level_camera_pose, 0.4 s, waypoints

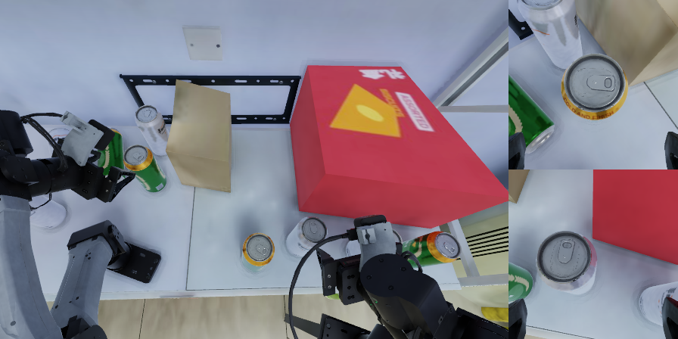R 196 481 80, -13 74 66, 98 -1 21, 93. L -272 494 249, 32 77 56, 87 -1 -49, 93. Camera 693, 5 89 45, 100 -6 0
R549620270487574566598499521093 L432624312532577556587499451093

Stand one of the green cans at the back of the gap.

R543624269481567572597501525092 L433623312535574557586499449092
